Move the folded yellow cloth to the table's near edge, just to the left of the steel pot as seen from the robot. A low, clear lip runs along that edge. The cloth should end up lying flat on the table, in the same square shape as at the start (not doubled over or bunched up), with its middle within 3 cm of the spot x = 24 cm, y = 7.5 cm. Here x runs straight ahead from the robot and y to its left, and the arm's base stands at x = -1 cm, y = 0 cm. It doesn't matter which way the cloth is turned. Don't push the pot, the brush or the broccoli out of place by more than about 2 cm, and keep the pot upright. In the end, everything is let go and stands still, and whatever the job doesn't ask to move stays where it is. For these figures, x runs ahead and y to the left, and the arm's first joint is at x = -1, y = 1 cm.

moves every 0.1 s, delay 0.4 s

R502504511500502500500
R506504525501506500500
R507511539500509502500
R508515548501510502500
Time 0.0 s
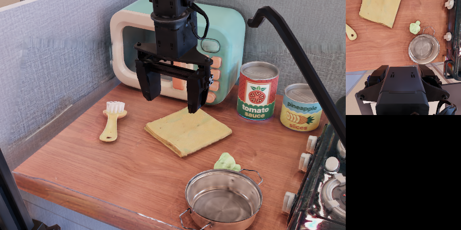C533 R497569366502600502415501552051

R509521551501511501500
R507524551501511502500
R507530548501511502500
R506534545501511502500
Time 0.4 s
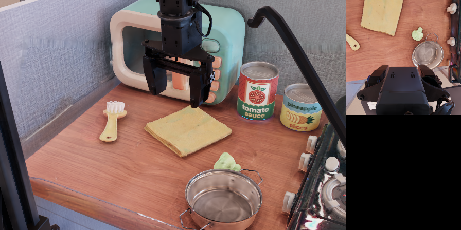C533 R499572375501600500419501558051

R505534535501510502500
R504533526501509502500
R503526516502507502500
R502520511502506502500
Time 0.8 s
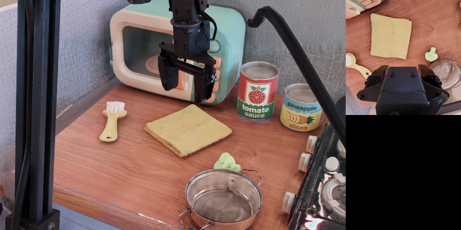C533 R502583393500600498428501569051

R502512507502505501500
R502507506503503500500
R502501506503503500500
R502499504502503500500
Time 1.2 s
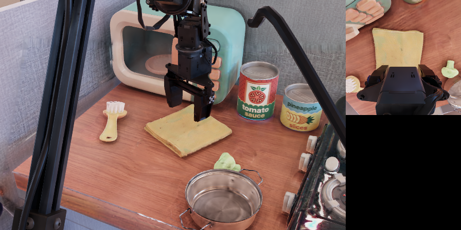C533 R503595400498600497434501575051

R502499504502502500500
R501498505503502500500
R501498504502502500500
R502498504502502500500
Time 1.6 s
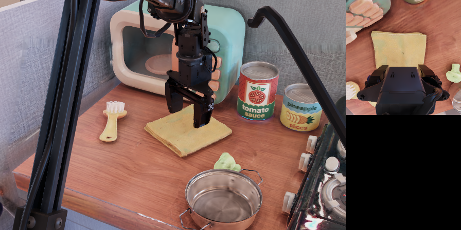C533 R503598401498600497435500576051

R501498503
R500498503
R501499502
hold
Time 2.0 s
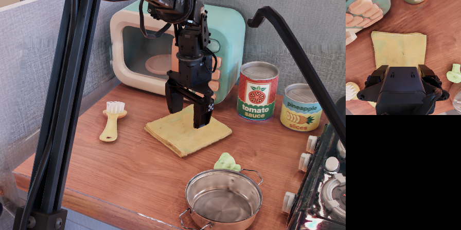C533 R503598401498600498436500576051

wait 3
R500503500
R501506500
R500506500
R500506499
R500507499
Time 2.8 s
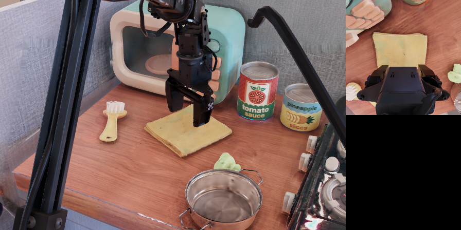C533 R503598402497600499436499577051

R500506499
R500507498
R500507498
R499506498
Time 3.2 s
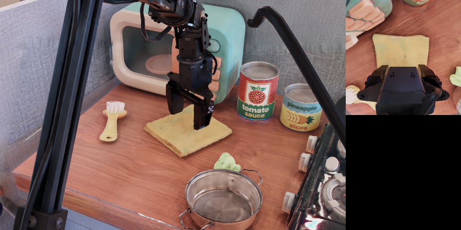C533 R503600403498600500436499577051

R500507499
R500508498
R499507498
R500507497
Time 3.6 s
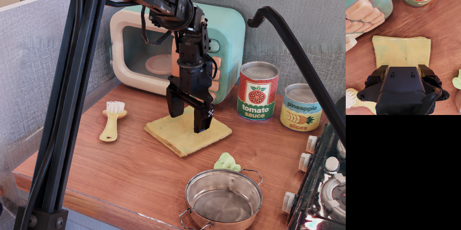C533 R503602403498600501436498577051

R500508498
R499508497
R499508497
R499510497
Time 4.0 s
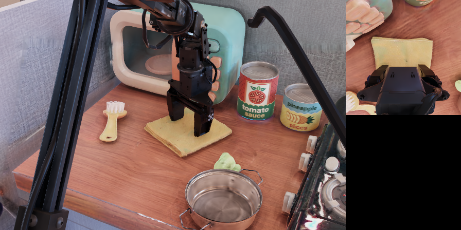C533 R503604404498600501436498577051

R499511496
R499513496
R500500500500500500500
R500500500
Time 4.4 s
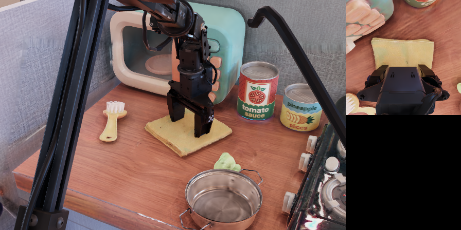C533 R504605404499600502436497577051

R500503499
R499504498
R497505494497499501500
R495506491495498502500
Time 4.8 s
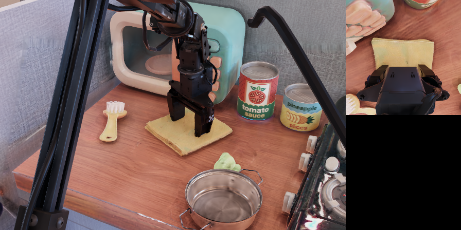C533 R504605405499600503436497577051

R491506484496495502500
R486505478497492501500
R481505470497488501500
R478505467497486501500
R478505466497486501500
R479504467496486501500
R480504468496486501500
R481506470497486501500
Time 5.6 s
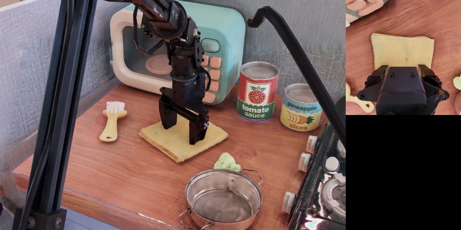C533 R500605398498600503429497570051

R482505471496487501500
R482505471496488501500
R483505471496488501500
R482506470496487501500
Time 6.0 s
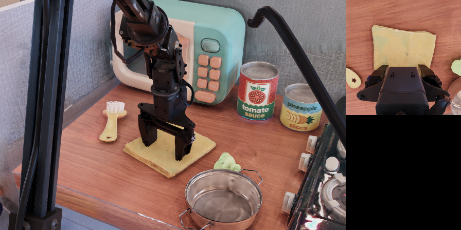C533 R493605388498600503417497556051

R487505478496492501500
R489504479496493501500
R488505478496492501500
R488504478496492501500
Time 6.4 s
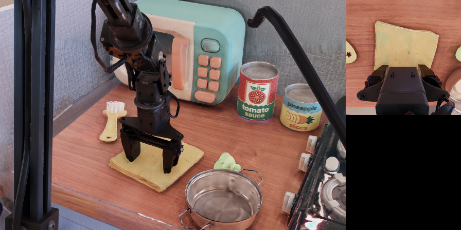C533 R488605380498600503410497543051

R491505483496494501500
R492505485496495501500
R493505485496495500500
R492505484496495500500
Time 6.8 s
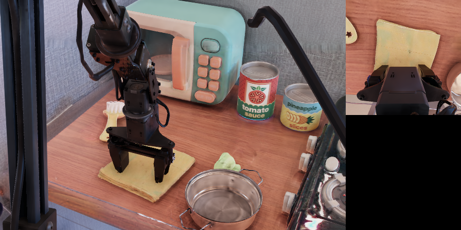C533 R485605375498600502406497535051

R492505484496495501500
R492504484496494501500
R492504483496494500500
R494504486496496500500
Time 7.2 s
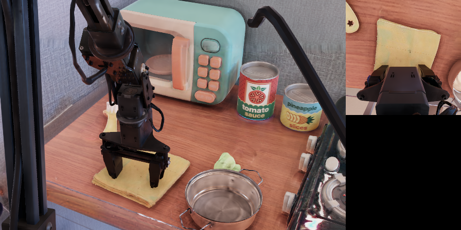C533 R483605372498600502405497532051

R496505488496497501500
R497505490497497501500
R497504490496497500500
R497504490496498500500
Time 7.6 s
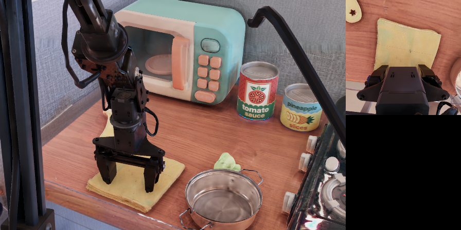C533 R482605370497600502404497528051

R500500500500500500500
R500500500500500500500
R499502496
R499501497
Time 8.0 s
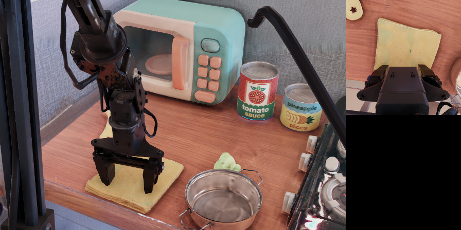C533 R482605369497600502404497527051

R499501497
R500502497
R500502497
R499501497
R499501497
R500501498
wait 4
R499491499
R500482499
R500465500
R501451505503500499500
R502443508505500499500
R502440509506500499500
R502460509506500499500
R502482508505500499500
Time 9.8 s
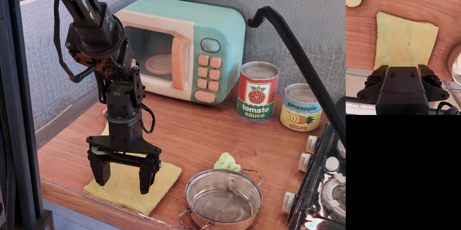C533 R481599364496600494404498527051

R501492505503500499500
R501493506503500499500
R502493505503500499500
R501493505503500499500
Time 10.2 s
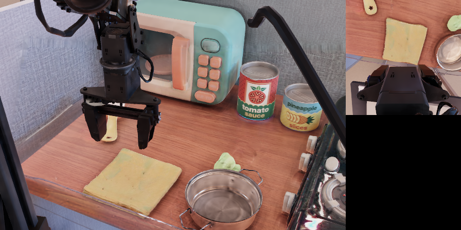C533 R481583366496600497404497527051

R501495503
R501497502
R501498501
R501499501
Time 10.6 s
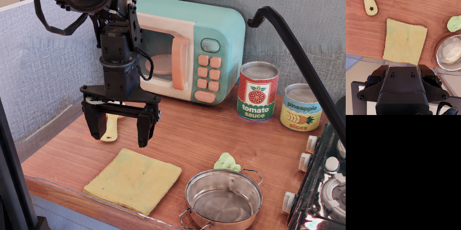C533 R481583366496600498404497527051

hold
hold
hold
hold
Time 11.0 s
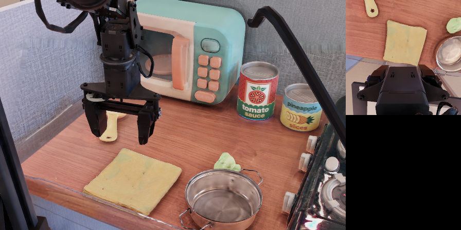C533 R481582367497600498404497527051

hold
hold
hold
hold
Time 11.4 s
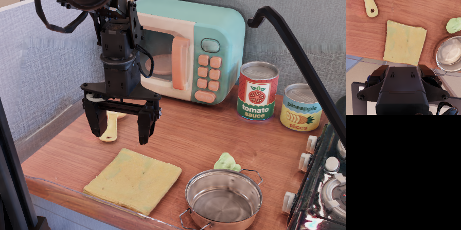C533 R481582367497600498404497527051

hold
hold
hold
